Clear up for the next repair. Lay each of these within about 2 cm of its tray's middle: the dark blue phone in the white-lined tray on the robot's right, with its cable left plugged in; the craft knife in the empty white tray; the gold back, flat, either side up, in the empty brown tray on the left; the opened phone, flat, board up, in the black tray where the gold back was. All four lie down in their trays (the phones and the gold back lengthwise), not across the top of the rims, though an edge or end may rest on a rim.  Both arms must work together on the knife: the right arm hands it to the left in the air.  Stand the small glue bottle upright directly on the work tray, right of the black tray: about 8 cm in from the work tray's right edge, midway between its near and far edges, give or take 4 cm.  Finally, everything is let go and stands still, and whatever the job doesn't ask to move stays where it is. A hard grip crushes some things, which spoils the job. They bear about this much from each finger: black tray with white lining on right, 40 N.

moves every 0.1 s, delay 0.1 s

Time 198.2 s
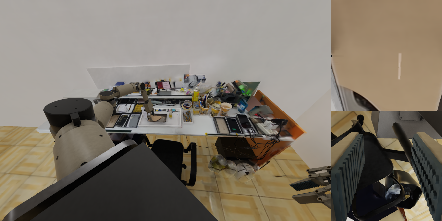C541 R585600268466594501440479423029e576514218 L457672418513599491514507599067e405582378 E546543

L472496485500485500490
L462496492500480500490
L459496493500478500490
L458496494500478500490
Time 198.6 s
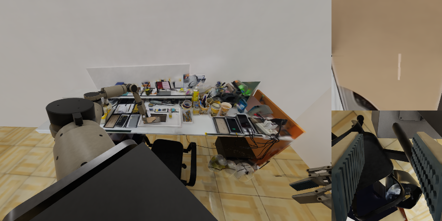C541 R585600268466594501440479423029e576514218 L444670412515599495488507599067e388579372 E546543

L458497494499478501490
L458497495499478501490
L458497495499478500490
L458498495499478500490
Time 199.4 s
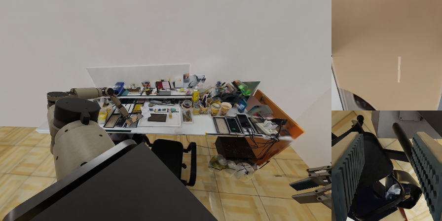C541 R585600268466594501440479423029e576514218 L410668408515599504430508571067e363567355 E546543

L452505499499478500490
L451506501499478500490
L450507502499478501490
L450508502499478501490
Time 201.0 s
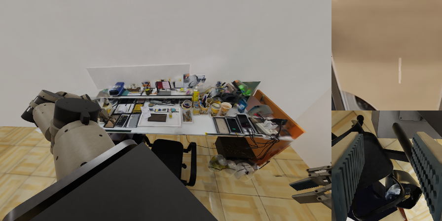C541 R585600268466594501440479423029e576514218 L360677412509599511401508510067e359563350 E546543

hold
L499500501500500500514
L499500501500500500508
L500500501500500500506
hold
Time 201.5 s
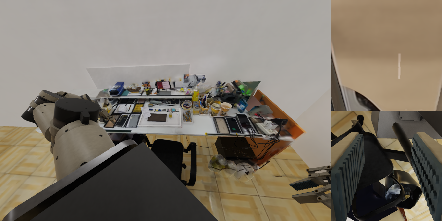C541 R585600268466594501440479423029e576514218 L360677413509599511401508510073e359563350 E546543

hold
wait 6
L501493498
L501487497
L507480492
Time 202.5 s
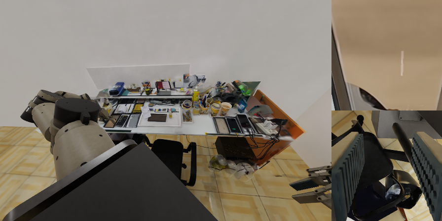C541 R585600268466594501440479423029e576514218 L360675412509599511401508510074e358561348 E546543

L513475486
L520472482501500501500
L528471479502500502500
L530473483504501503500
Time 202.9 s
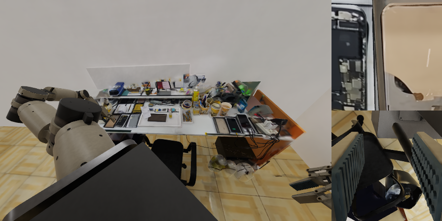C541 R585600268466594501440479423029e576514218 L368664405508599512401507510074e355551342 E546543

L529476489507502504500
L521483494505501504500
L513489496503500503500
L507495498
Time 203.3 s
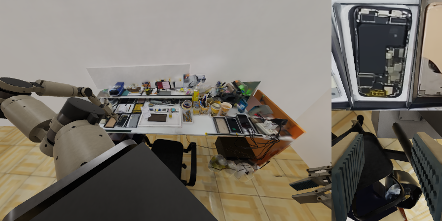C541 R585600268466594501440479423029e576514218 L379655401503598520401500511074e355541337 E546543

hold
hold
hold
L500507503499500501490
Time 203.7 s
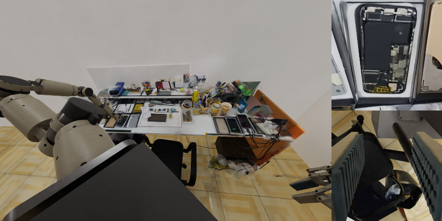C541 R585600268466594501440479423029e576514218 L380654401502598521401500512074e355540337 E546543

L501513506499500502490
L503522510498500504493
L503530514497500505500
L505531514498501505500
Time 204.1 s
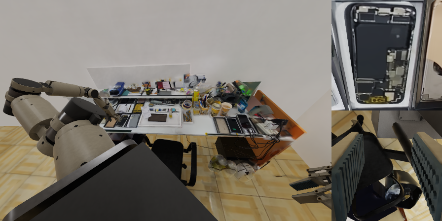C541 R585600268466594501440479423029e576514218 L380661405497598518401495511064e357546344 E546543

L505531514498500505500
L504524511498500503500
L504516508499500502500
L502508504
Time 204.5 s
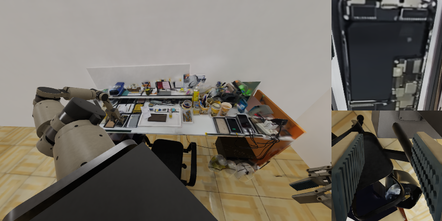C541 R585600268466594501440479423029e576514218 L381673410491598515401489512064e360559352 E546543

L502502501
hold
hold
L500502501
L499504502
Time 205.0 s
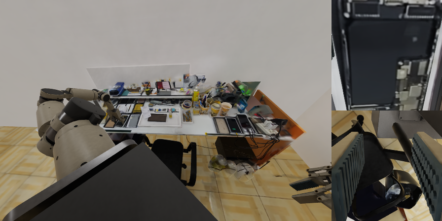C541 R585600268466594501440479423029e576514218 L382674411490598515401488512064e361561353 E546543

L499505501
L500506500499501499500
L500505500
L499504499500500498500
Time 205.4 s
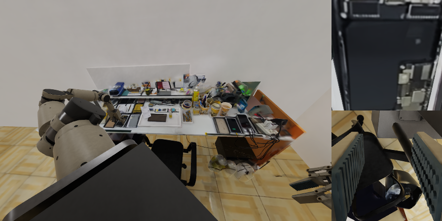C541 R585600268466594501440479423029e576514218 L381677411491599515401489512064e362562353 E546543

L500503499
hold
hold
hold
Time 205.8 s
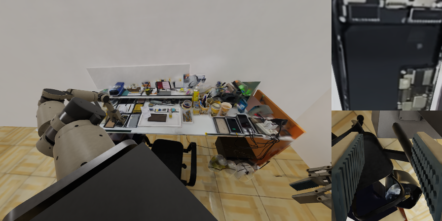C541 R585600268466594501440479423029e576514218 L381678411493599515401491512064e362562353 E546543

L499500500
L499500500
L499501500500499499500
hold
L499501499500500499500
L499501499500500498500
L499501500499500498500
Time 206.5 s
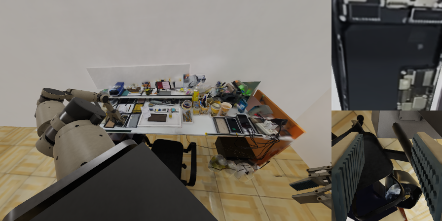C541 R585600268466594501440479423029e576514218 L382678411495599515401493511067e361561353 E546543

L499502500499500498500
L500500500500500500500
L500500500500500500500
L498498501
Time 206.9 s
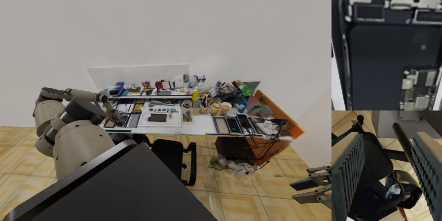C541 R585600268466594501440479423029e576514218 L382678411497599514401495511065e361560353 E546543

L498496500
hold
L500500500500500501500
L500500500500500502500
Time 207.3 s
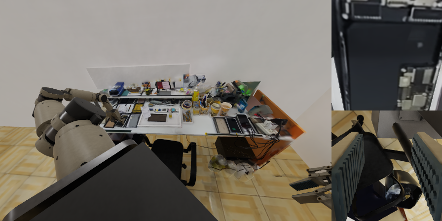C541 R585600268466594501440479423029e576514218 L381677411497599514401495511065e361560353 E546543

L500501500501500502500
L500501500501500503500
L499501500500500503500
L500500501500501503500
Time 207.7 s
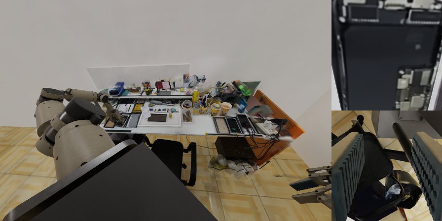C541 R585600268466594501440479423029e576514218 L381677411494599515401492511065e361561353 E546543

hold
hold
hold
hold
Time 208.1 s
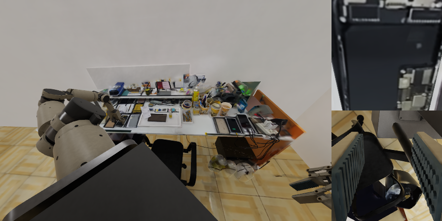C541 R585600268466594501440479423029e576514218 L381677411492599515401490512065e362562353 E546543

L499496500500500500500
L500491499500500499500
L499492499497498496481
L497495499494497494481
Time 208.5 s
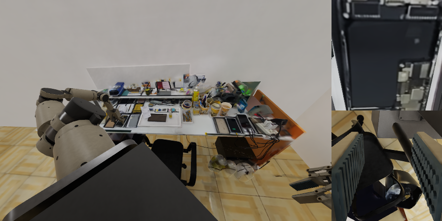C541 R585600268466594501440479423029e576514218 L381675411494599514401492512062e361561353 E546543

L497497499494497496476
L498498499495498497487
L499499500498499498493
hold
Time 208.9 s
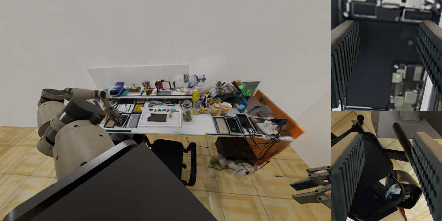C541 R585600268466594501440479423029e576514218 L380674410500600506400500508035e362562353 E546543

hold
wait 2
L500502499
L501504499499501500500
L501504499
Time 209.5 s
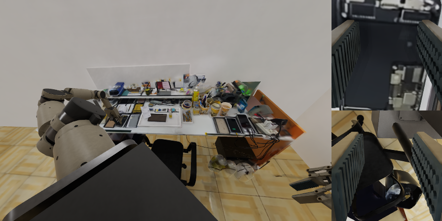C541 R585600268466594501440479423029e576514218 L380674410500600505400500508035e362562353 E546543

L500503500
L499502500500503500500
L499501500500505500500
L499500500500504500500
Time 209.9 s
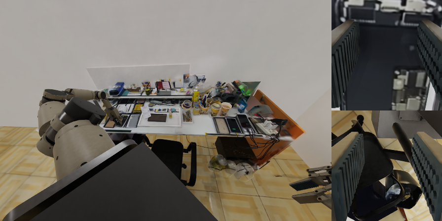C541 R585600268466594501440479423029e576514218 L380675410501600505401500512035e362563354 E546543

L499500500500504500500
L499500500500503500500
L499500500500502500500
L499498500
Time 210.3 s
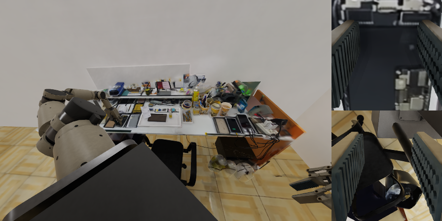C541 R585600268466594501440479423029e576514218 L380675410501600505401500517035e362563354 E546543

L500497500
L501495503500500499538
L501494505501500499538
L502497512502499498526
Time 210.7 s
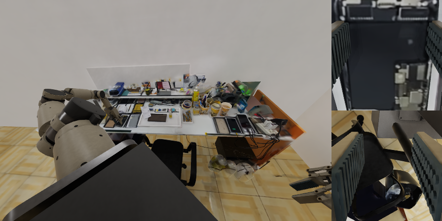C541 R585600268466594501440479423029e576514218 L380674410502600505402501518046e362562354 E546543

L504500519502498496508
L506501520502498495500
L506501520502498495500
L505501520503498495500
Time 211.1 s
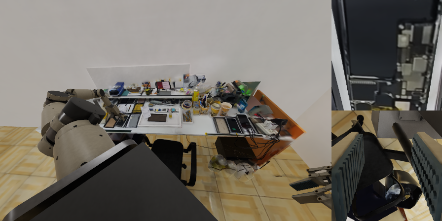C541 R585600268466594501440479423029e576514218 L382673419508599508401506515073e363566355 E546543

L505501520503498495500
L503502517501498497500
L503502515
L503501512501500499491
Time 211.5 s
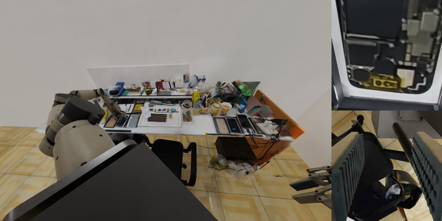C541 R585600268466594501440479423029e576514218 L384674427513598511401512512073e366571358 E546543

L503501511501500499491
L501501505500500500494
hold
hold
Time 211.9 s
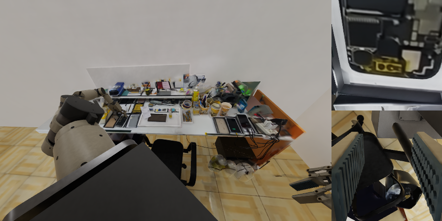C541 R585600268466594501440479423029e576514218 L385674430514598512402512513064e369575360 E546543

hold
L499500502499499502493
L499499503498499504493
L501498506497499506479
L500498508496498507483
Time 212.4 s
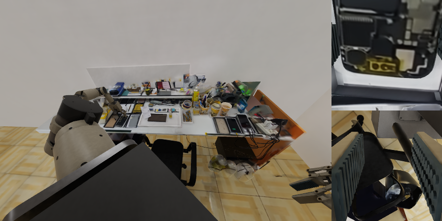C541 R585600268466594501440479423029e576514218 L384674431510599510401509511059e371576361 E546543

L502498509497498505482
L502498506498499504491
L502499503499500502495
hold
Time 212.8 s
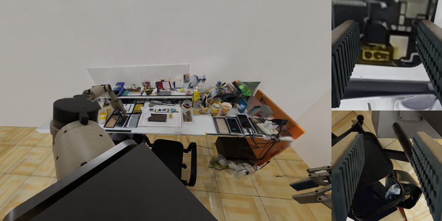C541 R585600268466594501440479423029e576514218 L384674433501600505400500509035e379579367 E546543

hold
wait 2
L501502500
L502503499
L501503499
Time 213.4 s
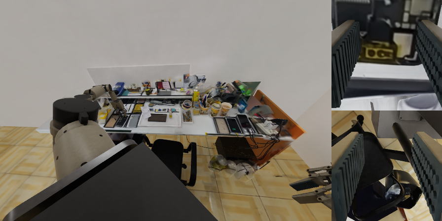C541 R585600268466594501440479423029e576514218 L384674433501600505400500509035e380579367 E546543

L500503500
hold
hold
hold
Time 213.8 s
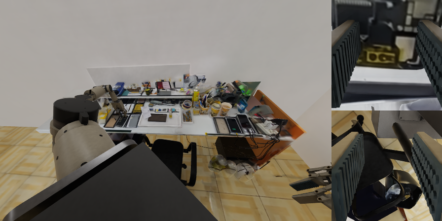C541 R585600268466594501440479423029e576514218 L384675433501600505400500509035e380580367 E546543

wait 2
L500501500
L501501500500501500500
L503501500500503500500
L503501500500504500500
L503500499500503500500
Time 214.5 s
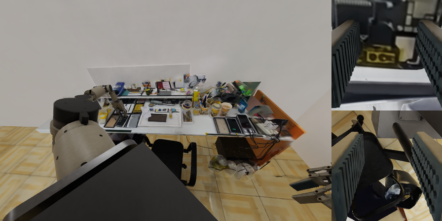C541 R585600268466594501440479423029e576514218 L385675434501600505401500511035e380580367 E546543

L504501499500503500500
L503501499500503500500
hold
hold
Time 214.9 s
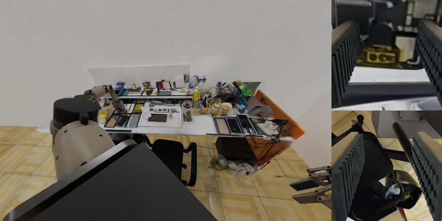C541 R585600268466594501440479423029e576514218 L386675433501600506401500515035e379580367 E546543

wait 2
L501500500
hold
L500498500500500500512
L500495500500500500512
L500496499500500499534
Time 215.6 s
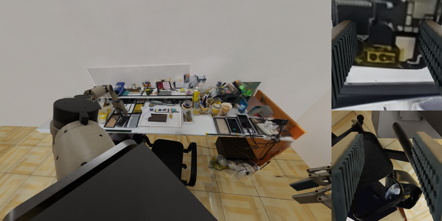C541 R585600268466594501440479423029e576514218 L386674433501600505401500516042e379579367 E546543

L500497498501500499527
L498499495502499497516
L497500493502498495500
L495501491502498495500
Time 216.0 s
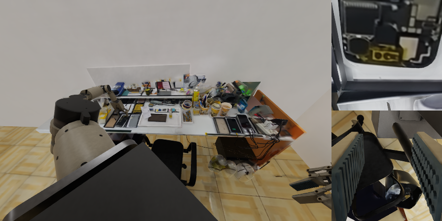C541 R585600268466594501440479423029e576514218 L386673432505600508401504515072e375577364 E546543

L496501492503499495500
L495502491502499496500
L496502491501498497500
L497502492501499499492
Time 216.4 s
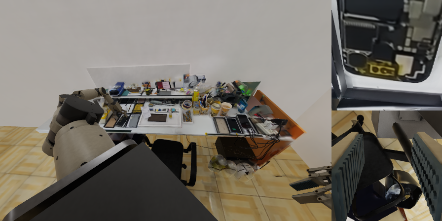C541 R585600268466594501440479423029e576514218 L385674429513598512401511513072e368573359 E546543

L498502493500500500492
L498501496499500500494
hold
hold
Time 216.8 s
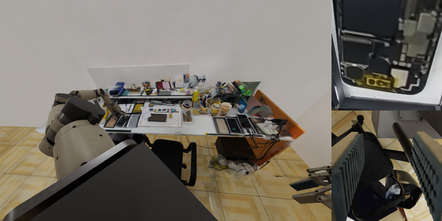C541 R585600268466594501440479423029e576514218 L384674426513598512401512512064e366571358 E546543

hold
L501500503
L502500506
L502501506
L502501506501500500500
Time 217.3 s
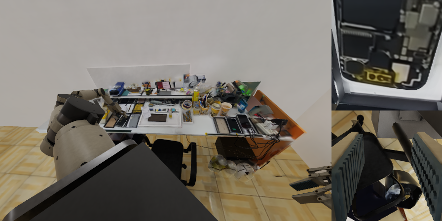C541 R585600268466594501440479423029e576514218 L385674428513598512401512512064e367573359 E546543

L501501506
L501501506
L501502505
L501502505
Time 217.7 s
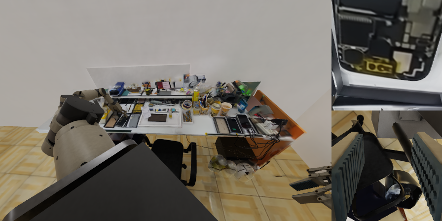C541 R585600268466594501440479423029e576514218 L385675430513598513401512512064e369574360 E546543

L501504503
L500505501
L499503499
hold
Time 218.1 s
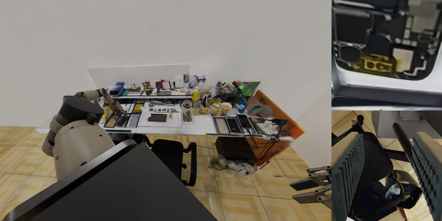C541 R585600268466594501440479423029e576514218 L385676432514598513401512512064e370576361 E546543

hold
hold
L499502498
L499503495500499499500
L498502489
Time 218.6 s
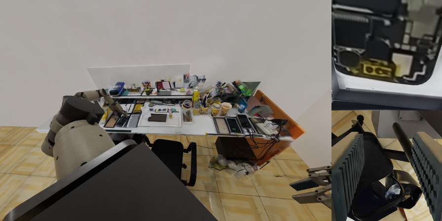C541 R585600268466594501440479423029e576514218 L385677431514598513401512512064e370576360 E546543

L496501484
L496501483
L496501483
L496500485
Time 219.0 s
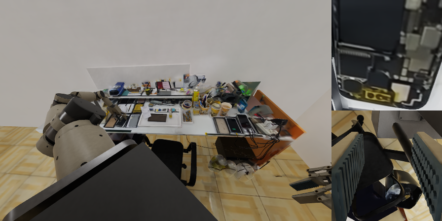C541 R585600268466594501440479423029e576514218 L384677425515598513402513512064e365570357 E546543

L497500487
L497501487
L497501487
L497500487
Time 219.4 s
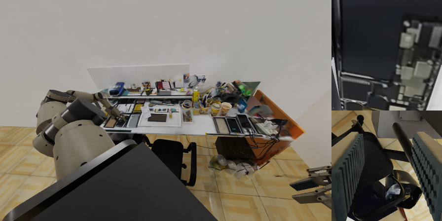C541 R585600268466594501440479423029e576514218 L383677419515598513402513511064e363564355 E546543

L497500487
L497500487
L497500487
L498501490
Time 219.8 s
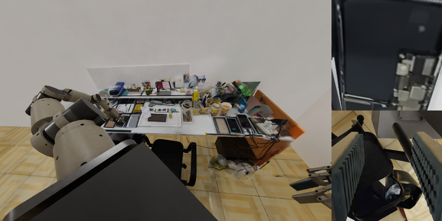C541 R585600268466594501440479423029e576514218 L383677413515598513402513511064e362559353 E546543

L498501492
L499500495500500502500
L499501498500500503500
hold
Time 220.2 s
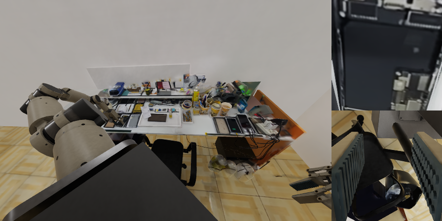C541 R585600268466594501440479423029e576514218 L382677411513598513401511511064e361556353 E546543

hold
hold
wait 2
L500500500499501501500
L500500500499501502500
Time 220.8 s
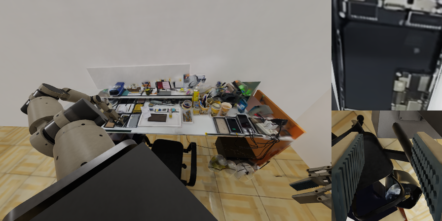C541 R585600268466594501440479423029e576514218 L382678411512599513401510512064e361556353 E546543

L501500501
L501501500500500502500
L499501500500500503500
L500501500500500503500
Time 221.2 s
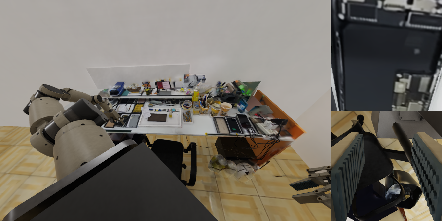C541 R585600268466594501440479423029e576514218 L382678411510599512401508512064e361557353 E546543

L499501500500500503500
L500501501501500503500
L499501501501500504500
L499501500500500503500
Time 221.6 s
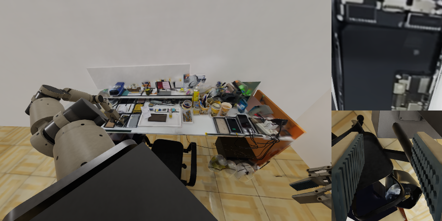C541 R585600268466594501440479423029e576514218 L382678411506599513401505512066e361558353 E546543

L499502500500500503500
L499501501
hold
hold
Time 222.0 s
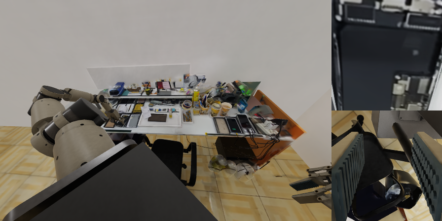C541 R585600268466594501440479423029e576514218 L382678411504599513401503512067e361559353 E546543

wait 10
L499501501501500500500
L499500501501500498500
L498500500500500498500
L498500500500500498500
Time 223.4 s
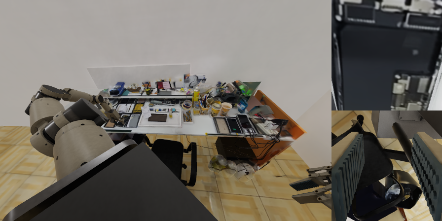C541 R585600268466594501440479423029e576514218 L383678411508599513401506512066e361558353 E546543

L499499500500500498500
L499499500499500499500
hold
hold
